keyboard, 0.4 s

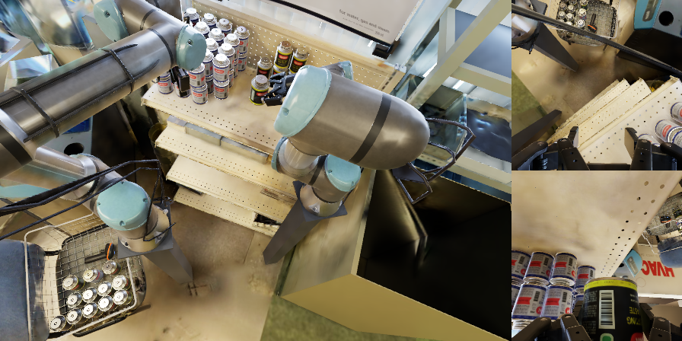R 91 704 714, -84 53 16, -19 -1 -98, 66. L -169 611 618, 0 100 0, -52 0 86, 60. Camera 876, 10 87 48, 99 -11 0

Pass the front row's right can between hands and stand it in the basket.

R> a56 r47 s42 q8 x24 L> d60 r52 s1 e10 x1
